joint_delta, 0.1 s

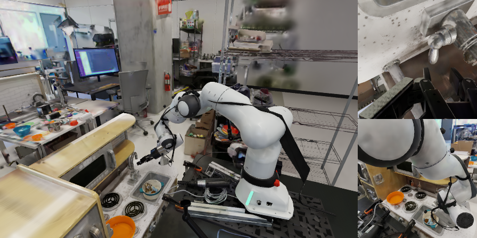R joints -21 75 0 -77 107 135 -113, 718 -144 91, 71 46 -53, -16 84 52, 33. Camera 40 661 894, 39 -82 -42, -90 -43 0

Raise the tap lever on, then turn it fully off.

R520549501572495518531499
